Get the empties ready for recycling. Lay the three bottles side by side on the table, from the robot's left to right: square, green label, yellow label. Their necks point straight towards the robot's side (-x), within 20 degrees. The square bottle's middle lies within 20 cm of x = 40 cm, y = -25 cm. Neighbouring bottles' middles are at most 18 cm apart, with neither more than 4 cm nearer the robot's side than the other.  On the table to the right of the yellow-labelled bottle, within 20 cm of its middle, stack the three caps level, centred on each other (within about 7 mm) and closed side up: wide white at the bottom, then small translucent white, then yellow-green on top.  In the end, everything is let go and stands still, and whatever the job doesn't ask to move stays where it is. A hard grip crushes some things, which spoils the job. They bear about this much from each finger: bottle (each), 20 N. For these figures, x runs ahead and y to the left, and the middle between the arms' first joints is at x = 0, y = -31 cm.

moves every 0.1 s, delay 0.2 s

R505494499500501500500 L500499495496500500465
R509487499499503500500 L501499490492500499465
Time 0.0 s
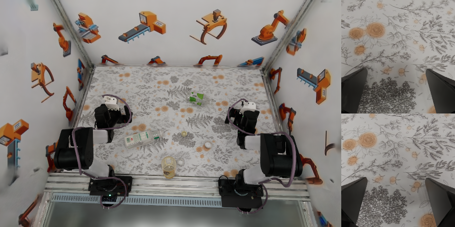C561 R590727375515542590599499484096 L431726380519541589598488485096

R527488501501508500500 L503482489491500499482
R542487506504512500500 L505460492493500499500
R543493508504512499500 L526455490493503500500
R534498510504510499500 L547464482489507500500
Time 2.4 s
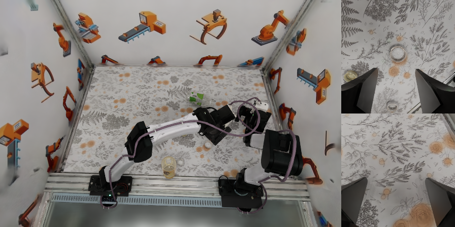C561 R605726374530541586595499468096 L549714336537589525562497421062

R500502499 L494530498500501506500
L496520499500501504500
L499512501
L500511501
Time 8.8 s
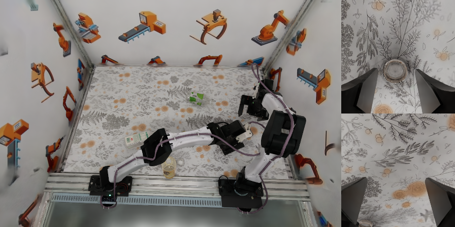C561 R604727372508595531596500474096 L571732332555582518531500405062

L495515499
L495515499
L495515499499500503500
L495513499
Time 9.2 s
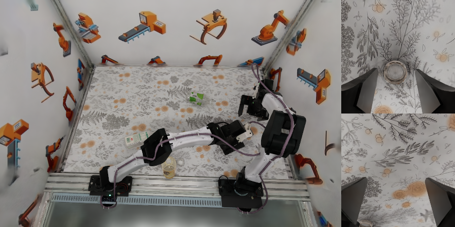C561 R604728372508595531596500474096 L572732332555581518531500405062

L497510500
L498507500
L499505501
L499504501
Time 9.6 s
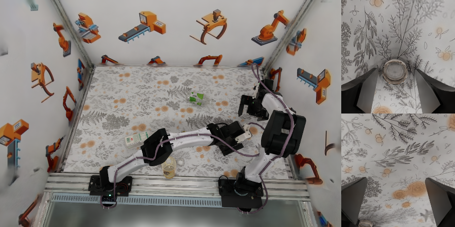C561 R604728372508595531596500474096 L571734332554582518531500405062

L499504501
L499504500
L499504500
L499504500
L499504500
L499504500
L499504500
L499504500
L499504500
L499504500
L500503500
L500502500
L500502500
L500502500
L500502500500500500471
L500501500500500500471
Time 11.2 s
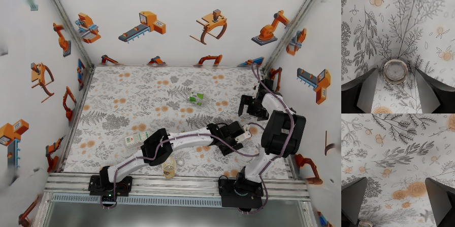C561 R604727373508595531596500474096 L571734332554582518532500405062

L500502499500500500486
L500502499500500500495
L500501499500500500494
L500501499500500501494
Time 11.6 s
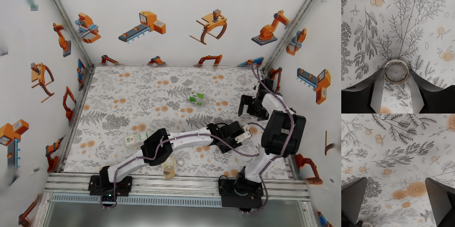C561 R604727373508595531596500474096 L571734332554582518532500405039

L501491499499499499505
L502481498497498498500
L502462505492491488500
L501444511487485479500
L493438520481478470500
L488430527478474463500
L487426531476473457500
L490422531476473453500
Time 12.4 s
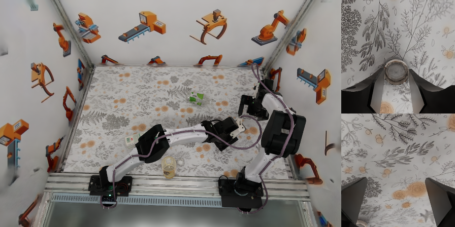C561 R604727373508595531596500474096 L565733336558580516544485412039

L489420529476476451500
L488420528476478451500
L484420529477482450500
L481419529478484450500
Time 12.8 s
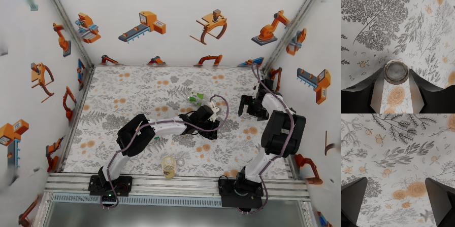C561 R604727373508595531596500474096 L553727346574564519560449438039

L477419529479488451500
L475418528480491452500
L473420527481494454500
L469424526482496456500
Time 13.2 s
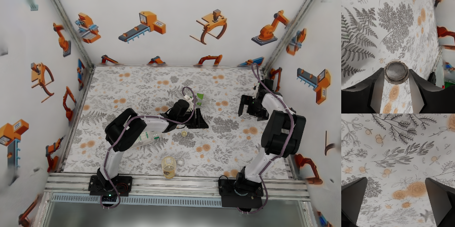C561 R604727373508595531596500474096 L542722358587542525548417471039

L471435523486499462500
L473450519488501469500
L481469512491502478500
L486482507492502485500
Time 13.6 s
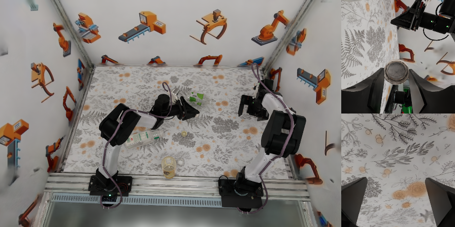C561 R604727373508595531596500474096 L532710369594518530521403492039

L493484501496503490500
L498482498499503493500
L500482496500503494500
L501484496501503496500
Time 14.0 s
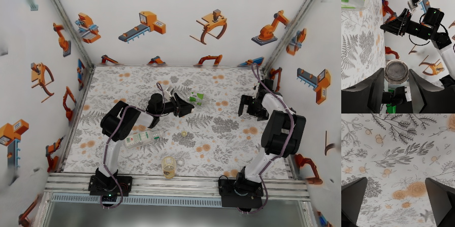C561 R604727373508595531596500474096 L526707374595506531506400502039

L501485497501502496500
L501486497501502496500
L500487498501502497500
L500489499
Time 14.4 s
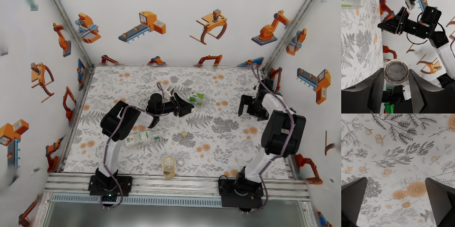C561 R604727373508595531596500474096 L526706374595505530504400503039

L500491500
L500492501
L500492501
L500492502
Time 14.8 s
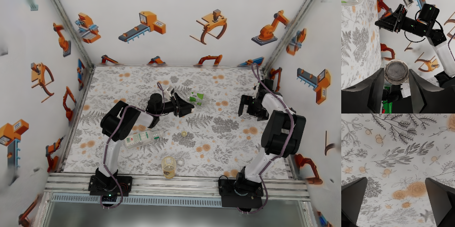C561 R604727373508595531596500474096 L527705373596504528503400504039

L500493502
L500493502
L500493501
L500493501
L500493501
L500494501
L501496501
L501498501
hold
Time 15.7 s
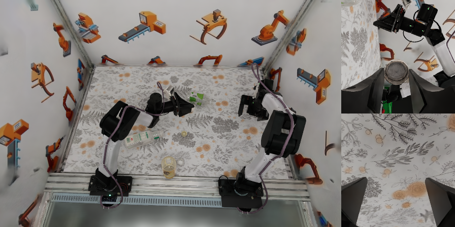C561 R604727373508595531596500474096 L526704373596503528502400503039

hold
hold
R494489504504498503465
R488478508508495506465
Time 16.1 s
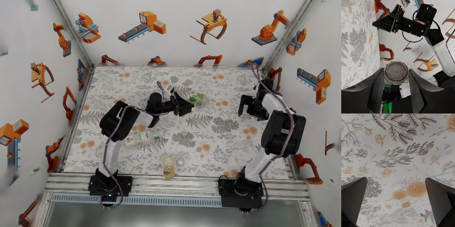C561 R604727373508595531596500474096 L526703374596502528502400502039

R470466512522488512482
R453454515535481518500
R441446512544475521500
R437443516549471521500
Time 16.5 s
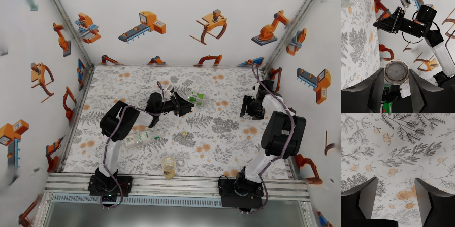C561 R600727372501593537597508478061 L526703374596502528502400502039

R435447515549468520500
R433449512548465519500
R433449510547463517500
R435446507547462515500
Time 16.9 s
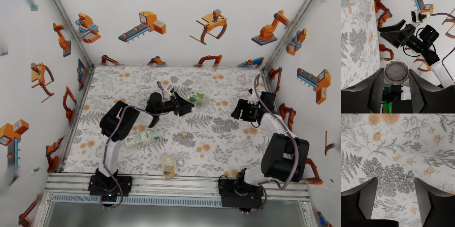C561 R584719370473571565595531506061 L526703374596502528502400502039

R439446504546463513500
R442446501545464511500
R445448499543464509500
R447454496540464507500
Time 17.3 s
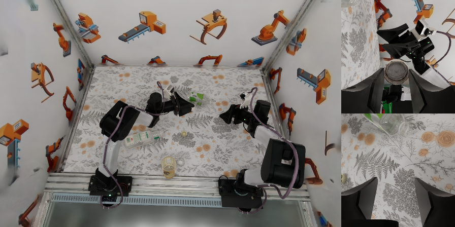C561 R566714370443541572582536545061 L526703374596502528502400502039

R449463492535465506500
R449468489533466505500
R452472490529469504500
R455476492525473503500
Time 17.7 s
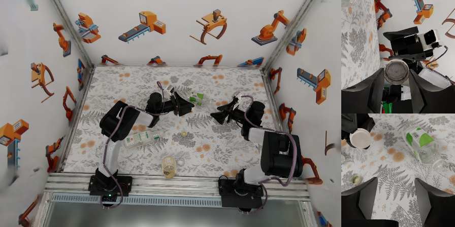C561 R552707370420515558560522577061 L526703374596502528502400502039

R463478497519480502500
R469478502516485502500
R480479504512491501500
R489483504509494501500
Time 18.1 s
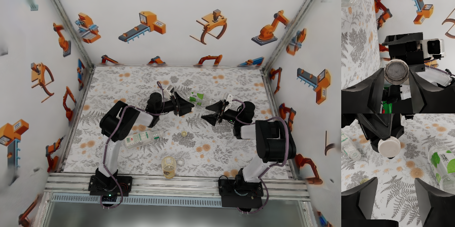C561 R538706368408505539540510591061 L526703374596502528502400502039

R495485503507496501500
R496486504507497501500
R496486503506497501500
R496487503505497501500
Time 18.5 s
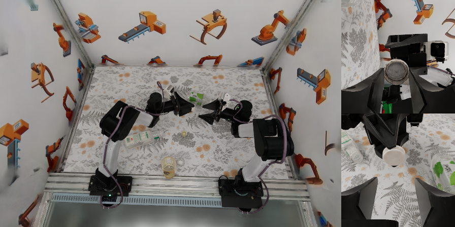C561 R536705369407503536536506593061 L526703374596502528502400502039

R497489502504497501500
R497493501503498500500
R498497499
hold
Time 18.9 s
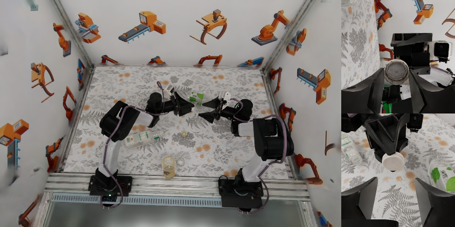C561 R535702370406501534534503594061 L526703374596502528502400502039

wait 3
R495500503500501500500
R489500506500503500500
R482500508
R479502510499504500500
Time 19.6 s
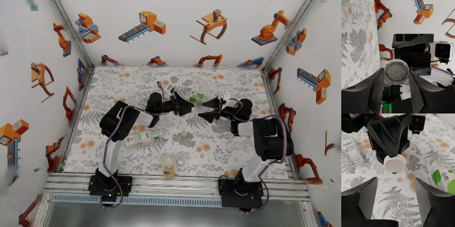C561 R534701369405501532532502595061 L526703374596502528502400502039

R483503511499504500500
R487506511498504500500
R495508510497505499500
R499508510497505499500
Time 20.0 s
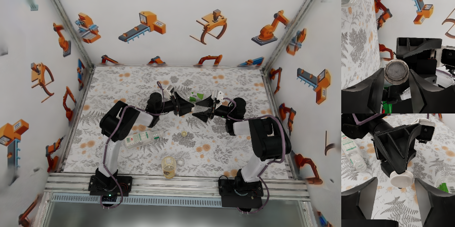C561 R526700369404499529529500596061 L526703374596502528502400502039

R502507509497505499500
R502507509497505499500
R502508508497505499500
R503508508497505499500
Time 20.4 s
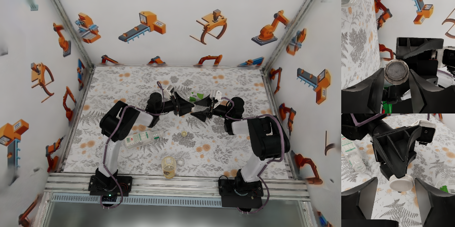C561 R525700369404499529529499596061 L526703374596502528502400502039

R502507506497504500500
R501506504497503500500
R501503502
hold
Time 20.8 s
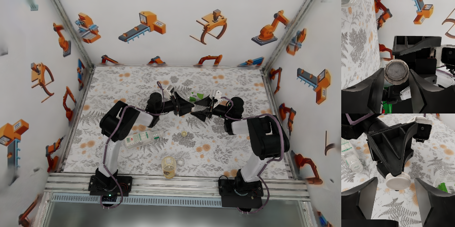C561 R525701371405501532532501595061 L526703374596502528502400502039

hold
hold
hold
R500499499500499500474
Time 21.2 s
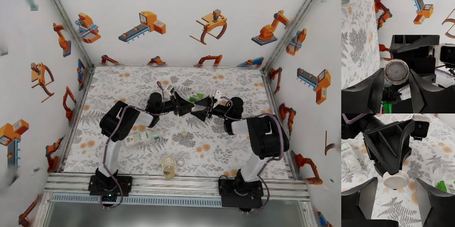C561 R525702372406501533534502594061 L526703374596502528502400502039

R500500499500499500474
R500500499500499500487
hold
hold
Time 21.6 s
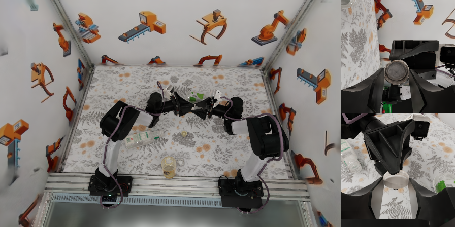C561 R525702372406501533533502594039 L526703374596502529502400502039

hold
R500499499500500500506
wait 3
L499500500500500500522
L499501500500500500522
R510503494495500501500 L491505494499500502514
R521506490489501501500 L482509489498500505500
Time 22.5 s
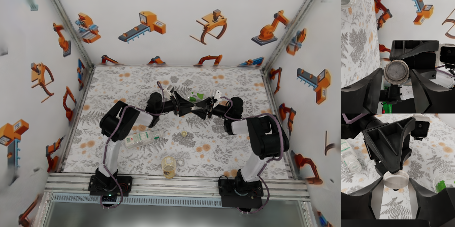C561 R525702372406501533533502594039 L526703374596502529502400502053

R528511487473507503500 L474518475493500513500
R532516484459512504500 L470524463490500520500
R524515482451516505500 L477523456490502523500
R518516484448519506500 L484525456491502525500
